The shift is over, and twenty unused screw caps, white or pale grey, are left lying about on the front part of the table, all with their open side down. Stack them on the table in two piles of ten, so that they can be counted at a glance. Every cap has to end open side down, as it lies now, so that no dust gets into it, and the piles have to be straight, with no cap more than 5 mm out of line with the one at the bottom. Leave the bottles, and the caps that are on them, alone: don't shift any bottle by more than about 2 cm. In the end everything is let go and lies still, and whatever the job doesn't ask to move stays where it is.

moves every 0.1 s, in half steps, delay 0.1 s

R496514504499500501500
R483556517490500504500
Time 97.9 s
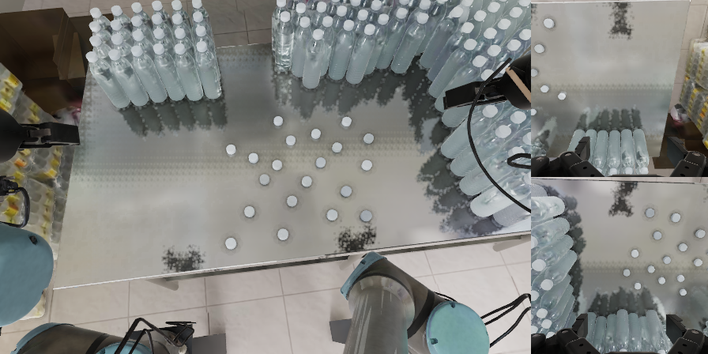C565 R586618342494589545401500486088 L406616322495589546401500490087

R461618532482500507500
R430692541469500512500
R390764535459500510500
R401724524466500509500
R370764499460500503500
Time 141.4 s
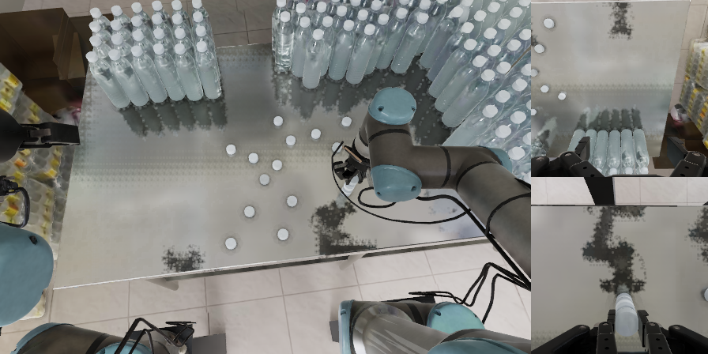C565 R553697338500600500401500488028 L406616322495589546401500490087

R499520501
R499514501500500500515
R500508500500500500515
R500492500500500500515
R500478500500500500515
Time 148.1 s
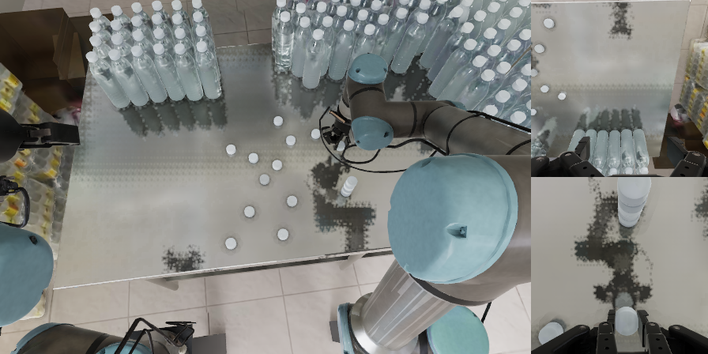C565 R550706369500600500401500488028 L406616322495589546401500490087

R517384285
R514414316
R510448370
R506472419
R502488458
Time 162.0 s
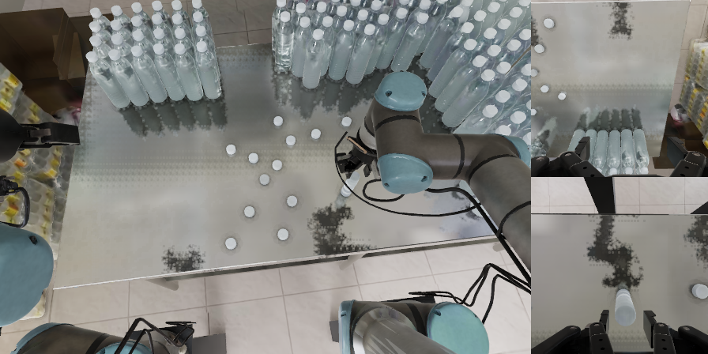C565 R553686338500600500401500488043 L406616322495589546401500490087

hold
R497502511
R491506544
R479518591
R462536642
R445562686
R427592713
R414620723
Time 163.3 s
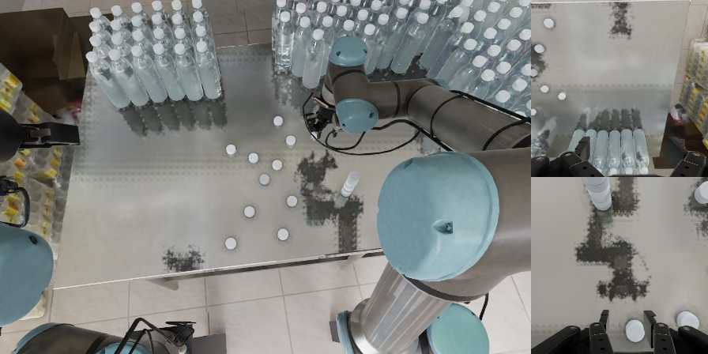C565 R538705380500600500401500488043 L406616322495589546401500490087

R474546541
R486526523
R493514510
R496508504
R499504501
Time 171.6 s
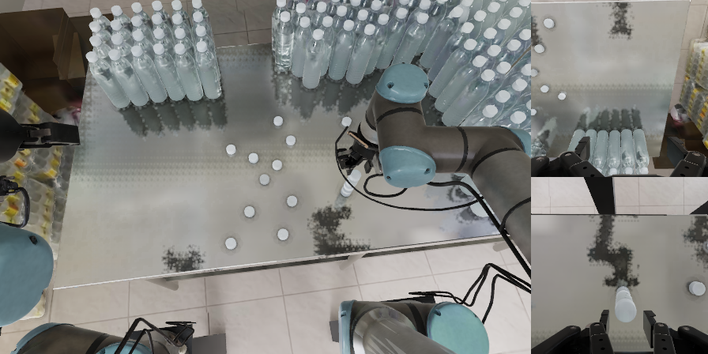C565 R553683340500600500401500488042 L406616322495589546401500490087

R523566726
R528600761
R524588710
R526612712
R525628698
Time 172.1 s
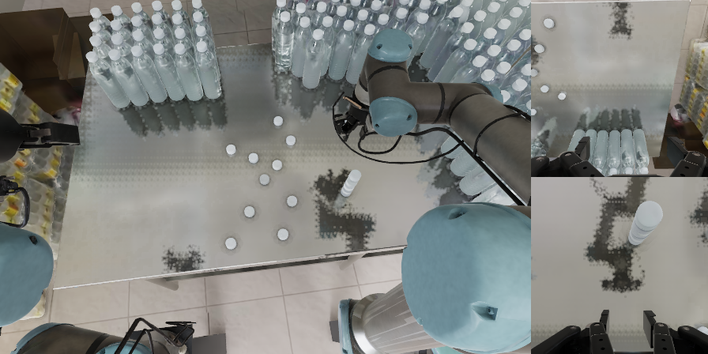C565 R555692371500600500401500488042 L406616322495589546401500490087

R525634684
R523620648
R517588600
R512556559
R507530530
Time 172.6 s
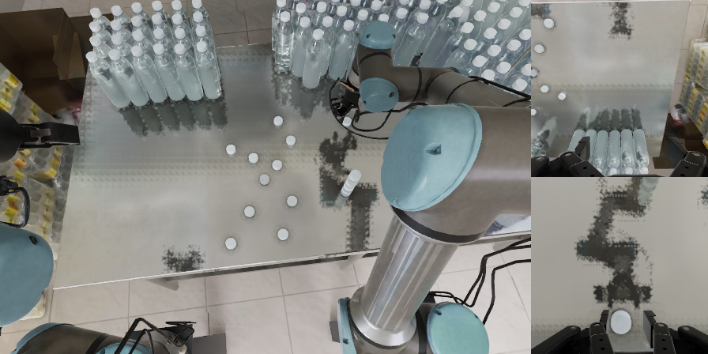C565 R558709396500600500401500488042 L406616322495589546401500490087

R504516515
R503506506
hold
R501496496
R500494494
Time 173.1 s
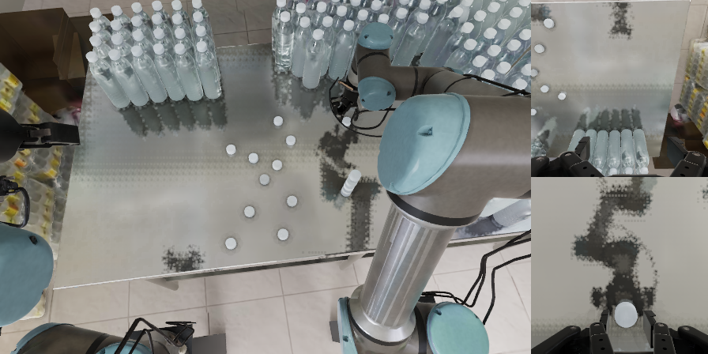C565 R559713399500600500401500488042 L406616322495589546401500490087

R500494494
R500494494
R499496496
hold
hold
hold
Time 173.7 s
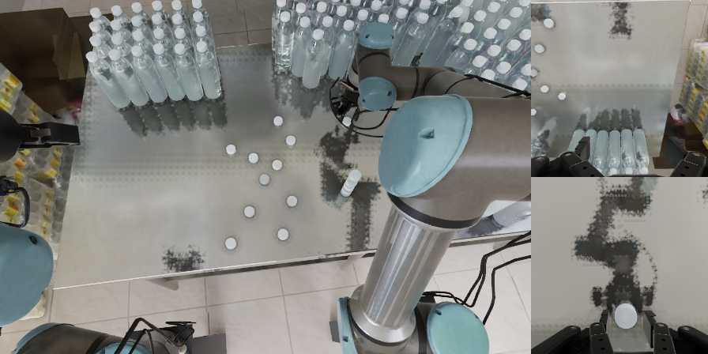C565 R559712398500600500401500488042 L406616322495589546401500490087

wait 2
R499510501
R499516501
R499522501
R500526500
R500526500
R500522500
R500518500500500500494
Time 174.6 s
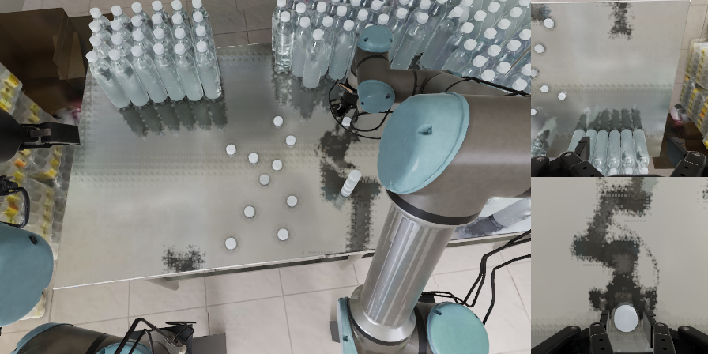C565 R559714399500600500401500488042 L406616322495589546401500490087

R500516500500500500494
R501512499500500500473
R501508499500500500473
R501494499500500500476
R500480500500500500479
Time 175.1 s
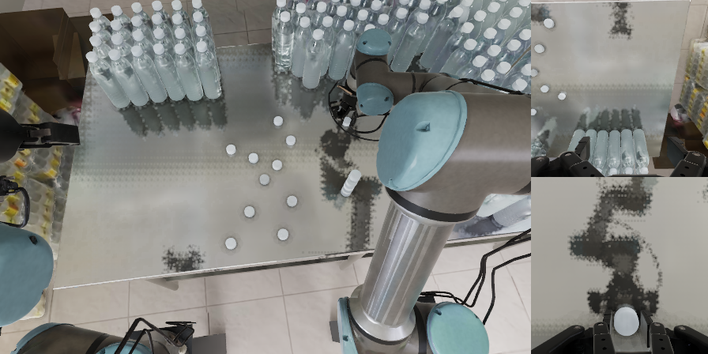C565 R559716399500600500401500488032 L406616322495589546401500490087

R500468500500500500488
R500466500500500500488
R500472503500500500488
R500482500
R500490500
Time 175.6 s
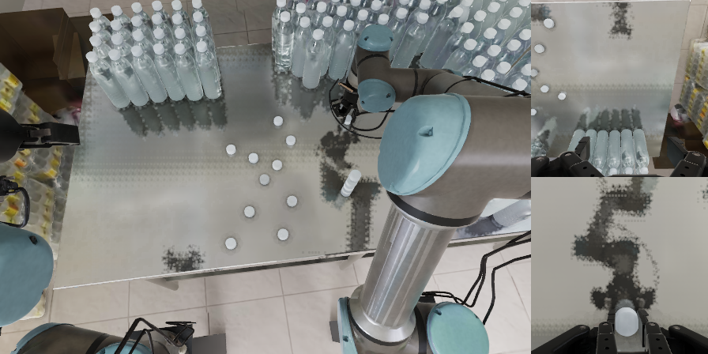C565 R559713398500600499401500488028 L406616322495589546401500490087

R500494500
R501496501
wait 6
R498492493
R494470469
R489438434
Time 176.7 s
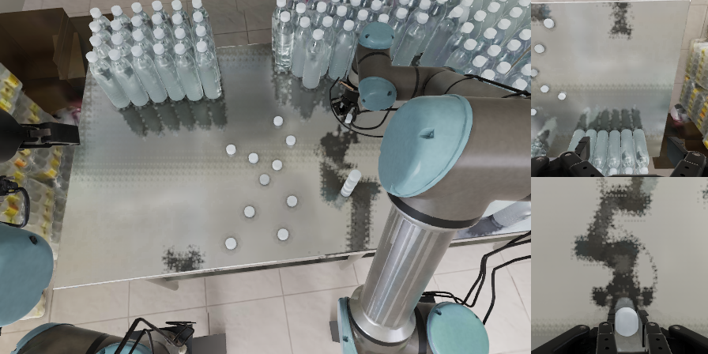C565 R559711398500600500401500488028 L406616322495589546401500490087

R483406388
R478380345
R475368308
R473370278
R479404321
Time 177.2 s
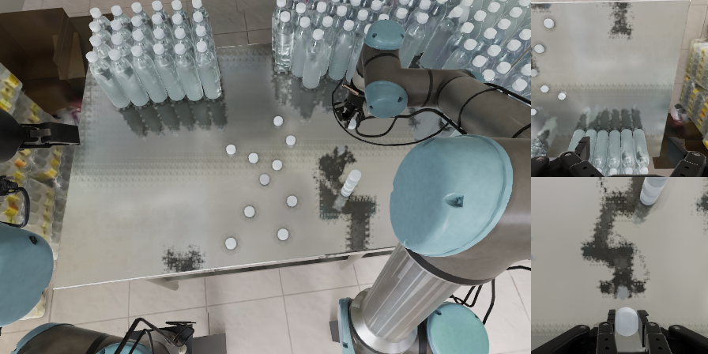C565 R557695378500600500401500488028 L406616322495589546401500490087

R479418312
R480434314
R480446311
R482458326
R487474362
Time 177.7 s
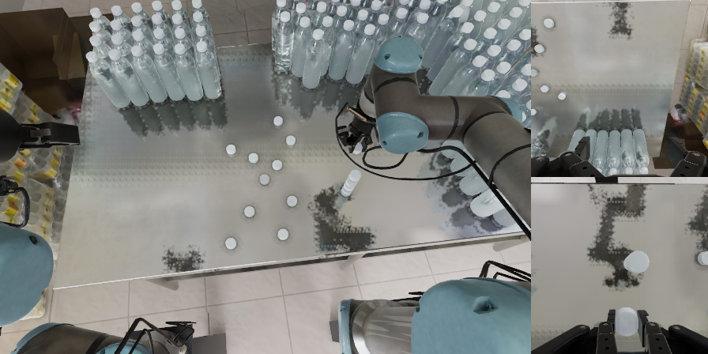C565 R554683353500600500401500488028 L406616322495589546401500490087

R490486407
R494494444
R497500469
R497502483
R498502493
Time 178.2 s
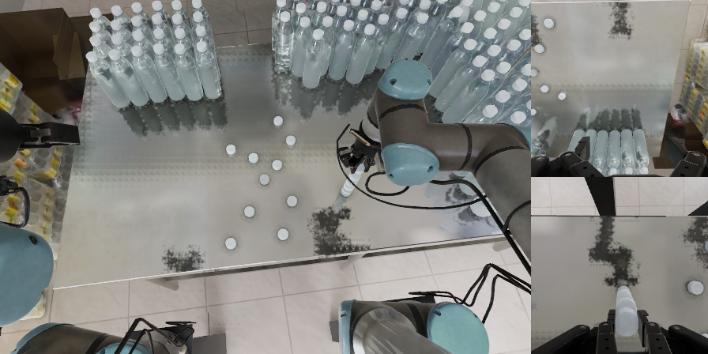C565 R553681339500600500401500488028 L406616322495589546401500490087

hold
hold
R500500506
R500500506
R500500506
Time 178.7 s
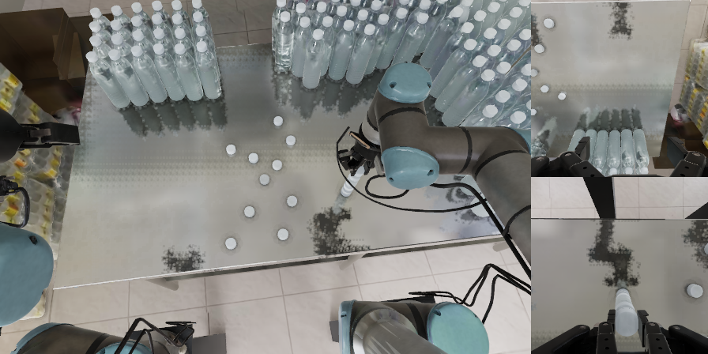C565 R553681338500600499401500488028 L406616322495589546401500490087

R500500506
hold
hold
hold
hold
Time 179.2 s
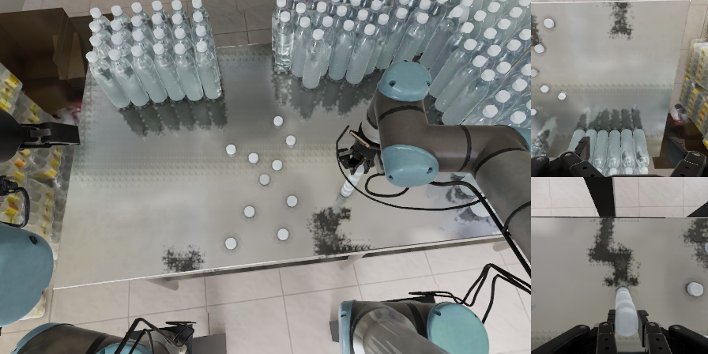C565 R553681339500600500401500488028 L406616322495589546401500490087

hold
R500510497
R499522499
R500528497
R500532497
R500526497
R500520500
R500514500500500500515
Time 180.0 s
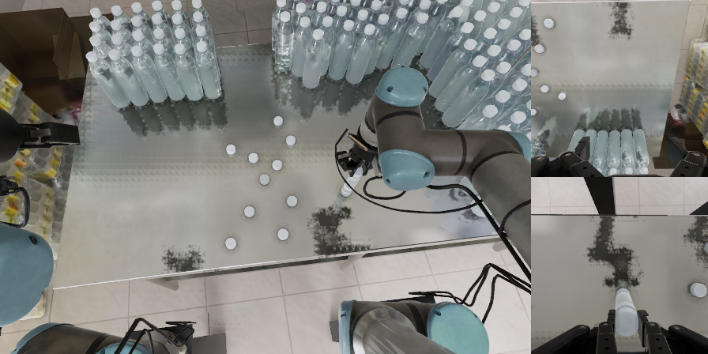C565 R553684339500600500401500488028 L406616322495589546401500490087

R500510500500500500515
R501496499500500500515
R500482497500500500515
R500468497500500500512
R500458500
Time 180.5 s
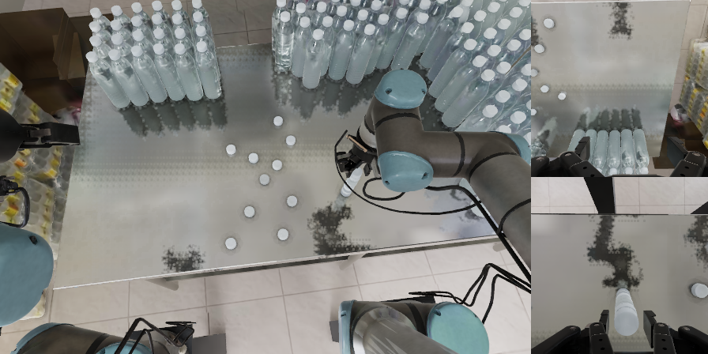C565 R553685339500600500401500488043 L406616322495589546401500490087

R500452500
R500450500
R500450500
R500450500
R500462500
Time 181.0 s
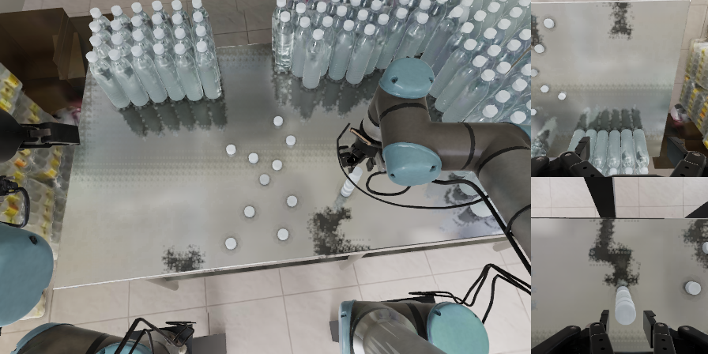C565 R553678339500600500401500488042 L406616322495589546401500490087

R501474499
R500484497
R500492497
R500496500
hold
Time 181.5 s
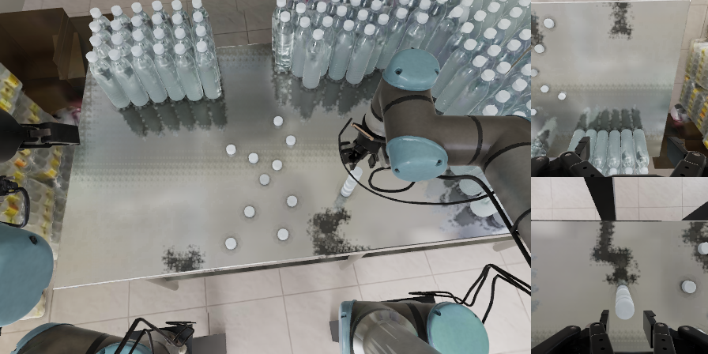C565 R553674338500600500401500488042 L406616322495589546401500490087

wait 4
R493506507
R469520529
R433544560
R387576591
R340610610
R299644612
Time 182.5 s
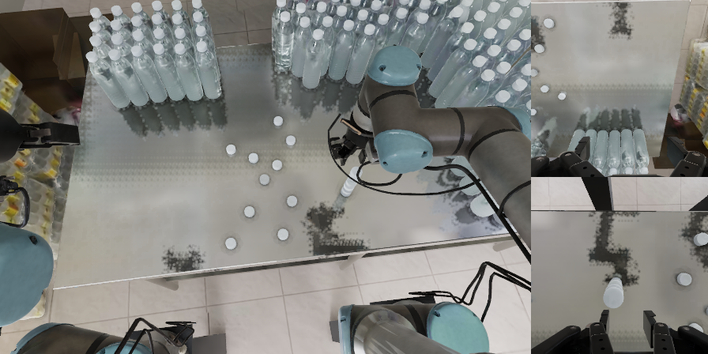C565 R546678345500600500401500488042 L406616322495589546401500490087

R334622584
R318640569
R315648549
R321648535
R348628522
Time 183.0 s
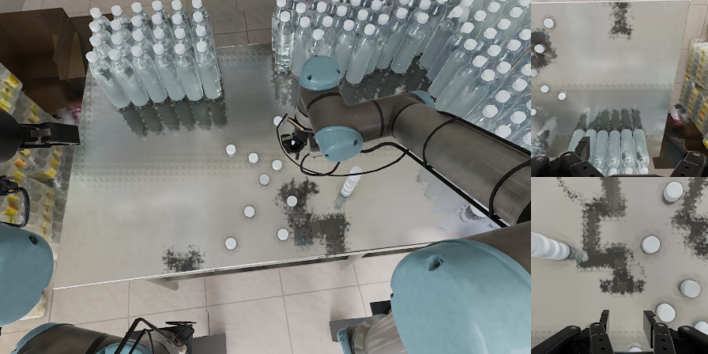C565 R519698358500600500401500488042 L406616322495589546401500490087

R394592511
R435556504
R466530500
R483514500
R492506500
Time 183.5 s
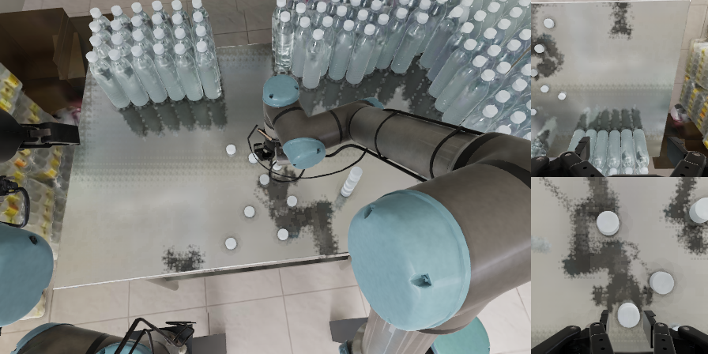C565 R504711360500600500401500488042 L406616322495589546401500490087

R497504500
hold
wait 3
R501508499
R501514499
R501520499
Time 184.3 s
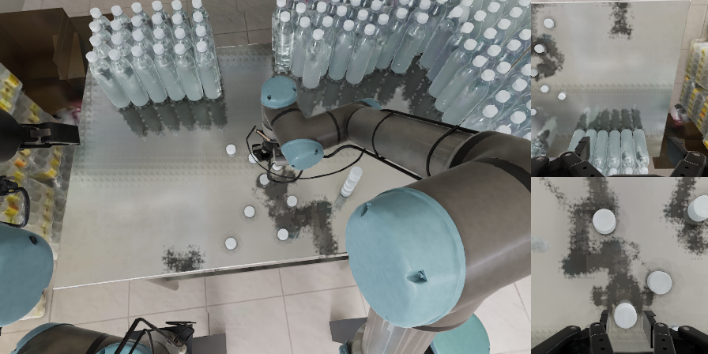C565 R503712360500600500401500488042 L406616322495589546401500490087

R500518500
R500518500
R500518500
R500516500
R500514500500500500494
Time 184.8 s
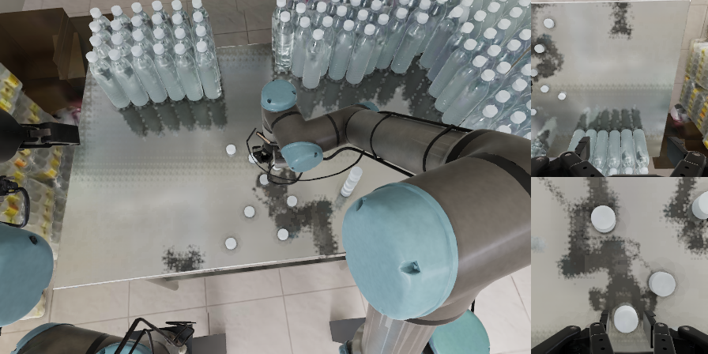C565 R503715360500600500401500488042 L406616322495589546401500490087

R500512500500500500494
R500510500500500500473
R500506500500500500473
R500492500500500500476
R500478500500500500479
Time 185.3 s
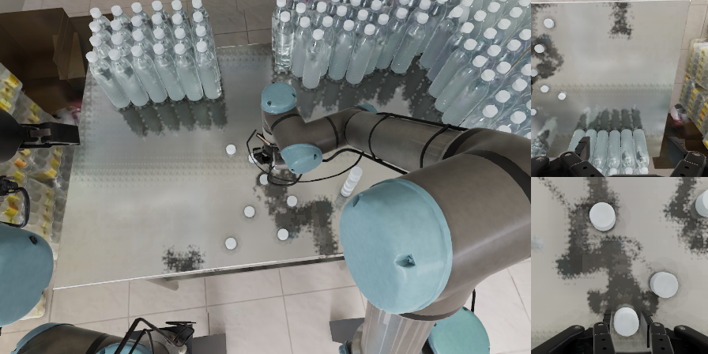C565 R503717360500600500401500488032 L406616322495589546401500490087

R500466500500500500487
R500464500500500500487
R500472500500500500487
R500480500
R499488501
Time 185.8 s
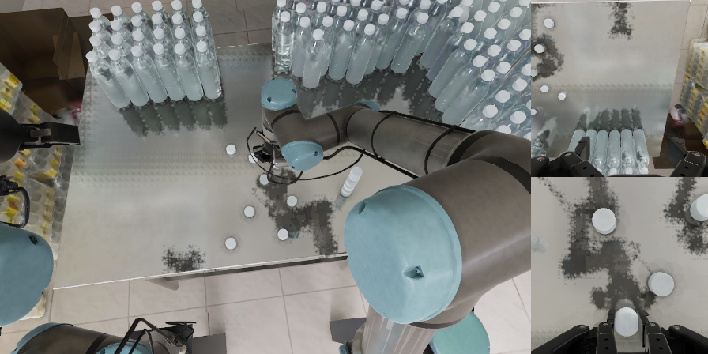C565 R503713360500600500401500488028 L406616322495589546401500490087

R499492501
R499494501
R499496501
hold
hold
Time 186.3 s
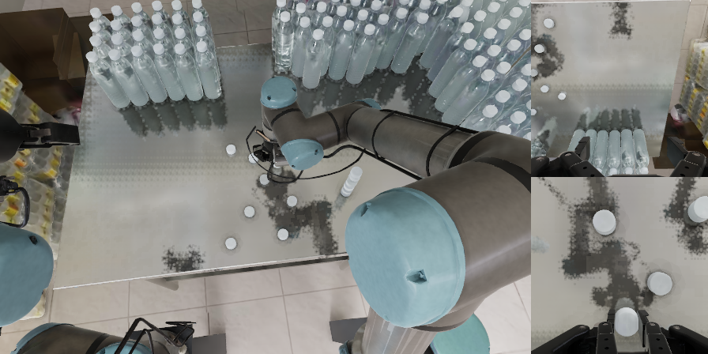C565 R503712360500600500401500488028 L406616322495589546401500490087

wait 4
R481492476
R444478431
R427472406
R435476415
R455484437
R475492462
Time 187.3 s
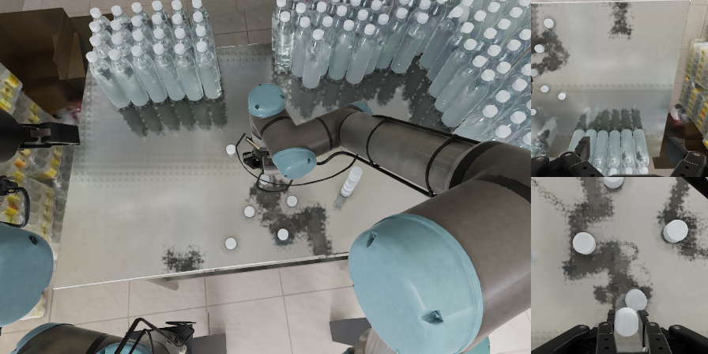C565 R496709352500600500401500488028 L406616322495589546401500490087

R488496480
R496500490
R499500496
hold
hold
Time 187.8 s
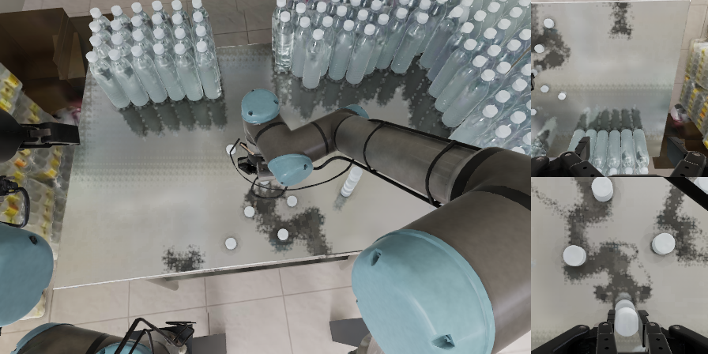C565 R494708348500600500401500488028 L406616322495589546401500490087

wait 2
R501510501
R501518501
R501522501
R501526501
R501526501
R500524503
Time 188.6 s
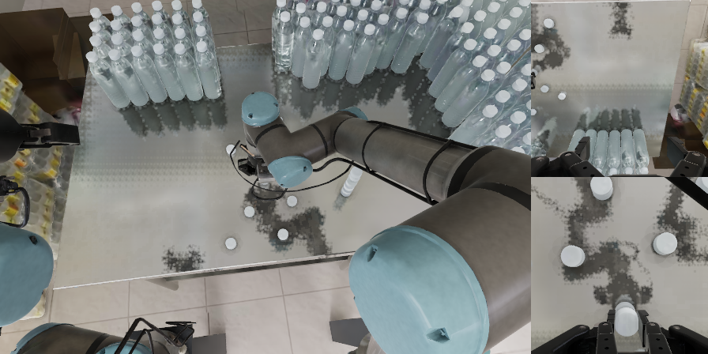C565 R494710348500600500401500488028 L406616322495589546401500490087

R500520503
R500514503500500500514
R501510501500500500514
R500494500500500500514
R500480500500500500514
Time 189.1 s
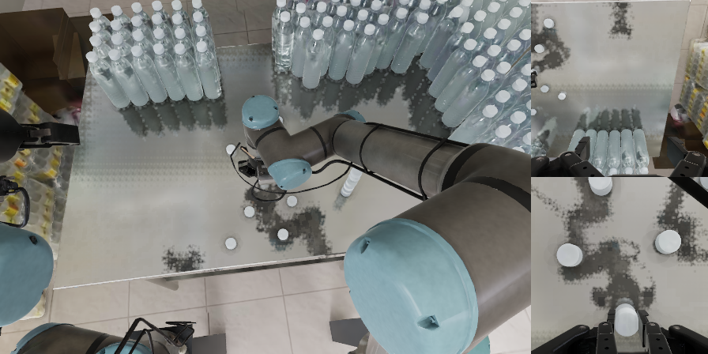C565 R494713348500600500401500488029 L406616322495589546401500490087

R500468500500500500513
R500456503
R500458503
R500468503
R500480503
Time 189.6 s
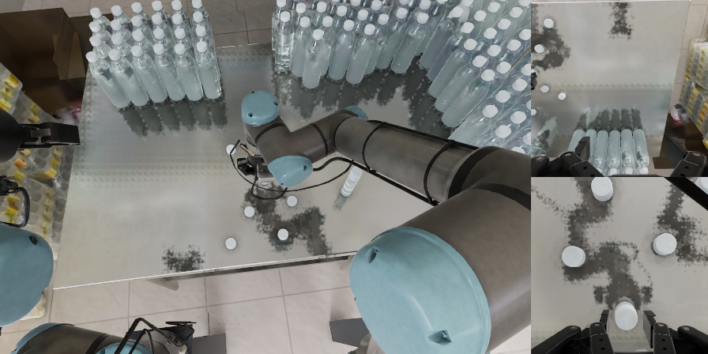C565 R494709348500600500401500488042 L406616322495589546401500490087

R500488503
R500492503
R499496501
hold
hold
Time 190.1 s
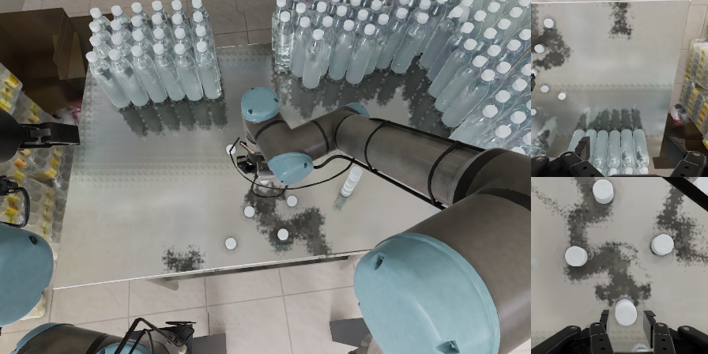C565 R494707348500600500401500488042 L406616322495589546401500490087

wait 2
R489506523
R466518573
R442536620
R438542630
R452536604
R470526568
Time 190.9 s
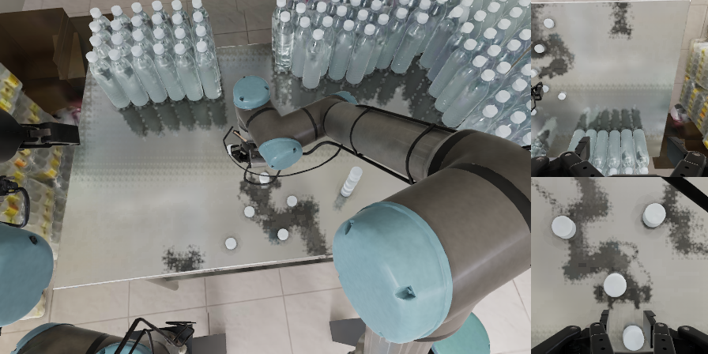C565 R488709359500600500401500488042 L406616322495589546401500490087

R484516537
R493510518
R499506507
hold
R503500494
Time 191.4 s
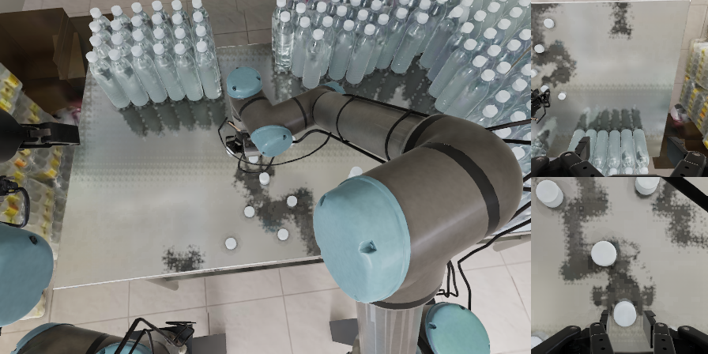C565 R485712367500600500401500488042 L406616322495589546401500490087

R503498491
R503496491
R501496493
R501496496
hold
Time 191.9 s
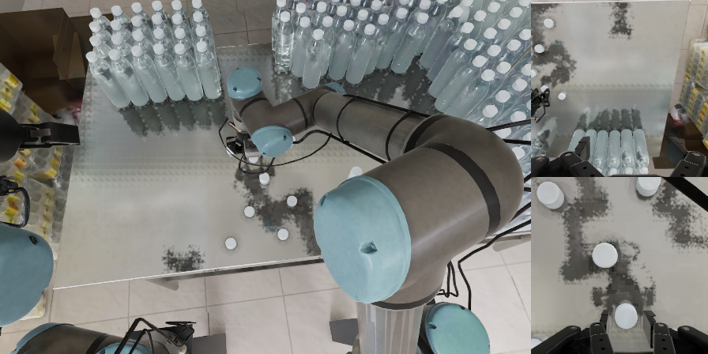C565 R485712366500600500401500488042 L406616322495589546401500490087

hold
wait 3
R499508501
R499516501
R499522501
R499526501
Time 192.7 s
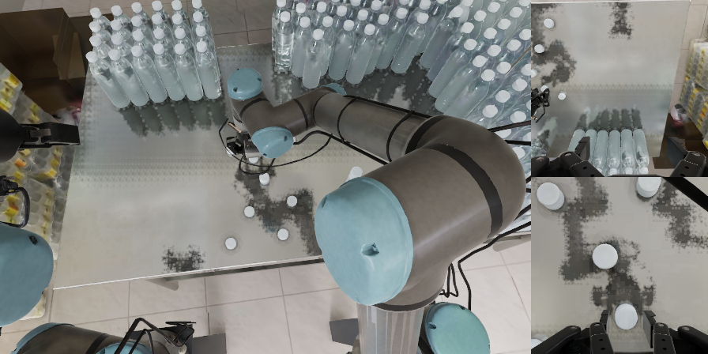C565 R485712366500600500401500488042 L406616322495589546401500490087

R500528500
R500522500
R501518499500500500494
R501516499500500500494
R501512499500500500473
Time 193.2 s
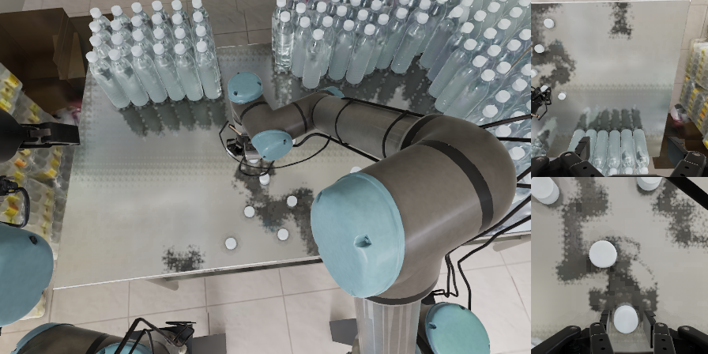C565 R485715366500600500401500488042 L406616322495589546401500490087

R501510499500500500473
R501496499499500499476
R501482499499500499479
R501470499499500499488
R500458500500500500488
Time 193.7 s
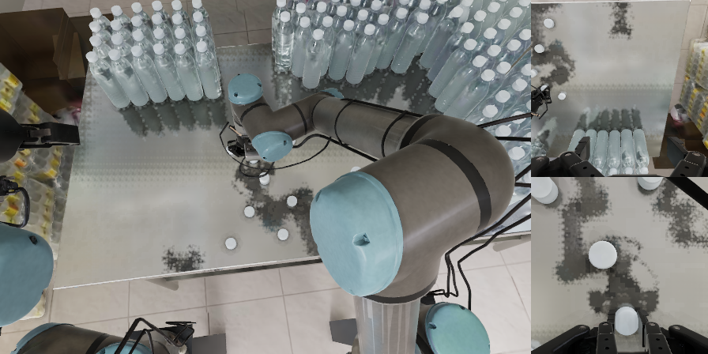C565 R485716366500600500401500488028 L406616322495589546401500490087

R500464500500500500488
R500474500
R500484500
R500492500
R500496500
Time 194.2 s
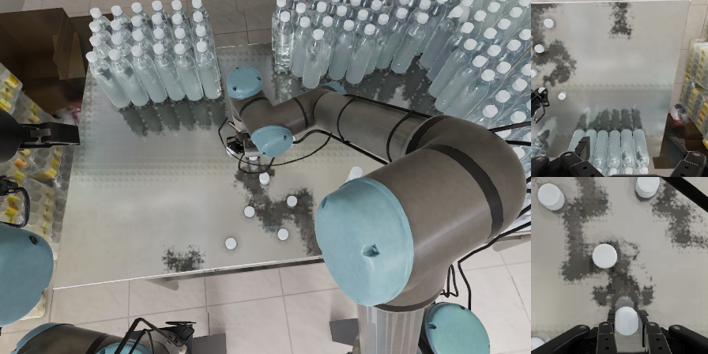C565 R485711366500600500401500488028 L406616322495589546401500490087

hold
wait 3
R510492479
R534474430
R558460380
R563458366
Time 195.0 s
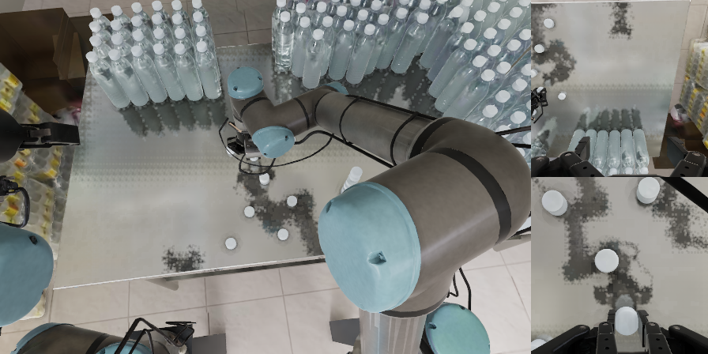C565 R486710363500600500401500488028 L406616322495589546401500490087

R552468392
R536480426
R521490459
R510496479
R504500490
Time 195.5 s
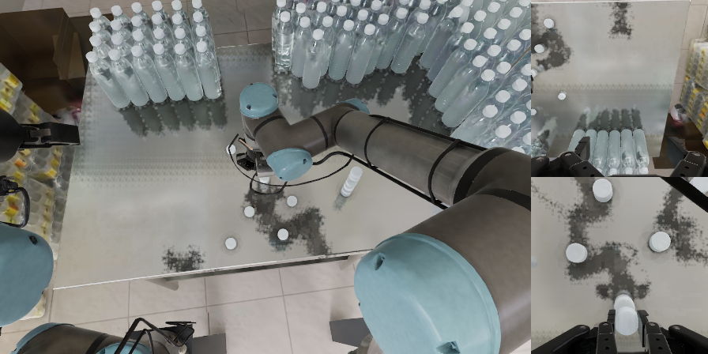C565 R493705349500600500401500488028 L406616322495589546401500490087

R503500494
hold
hold
hold
hold
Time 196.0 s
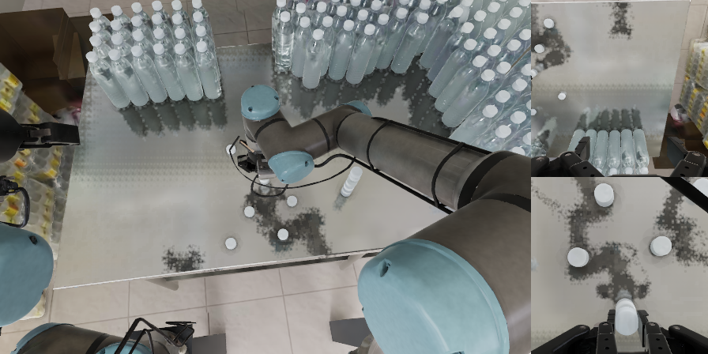C565 R494705348500600500401500488028 L406616322495589546401500490087

hold
R499508504
R499516504
R499522504
R500520503
R500522500
R500522500
R500518500
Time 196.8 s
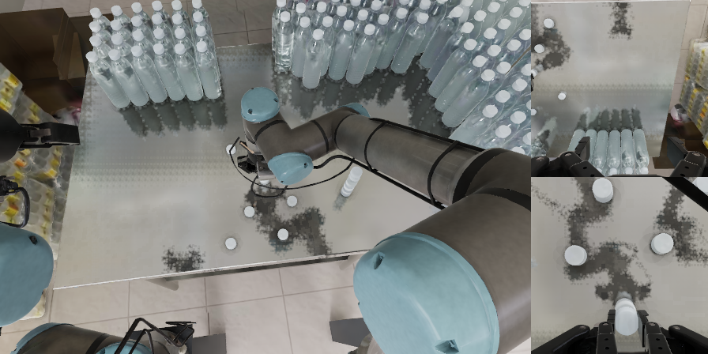C565 R494707348500600500401500488028 L406616322495589546401500490087

R500516500
R500514500
R500510500500500500515
R500508500500500500515
R501494499500500500515
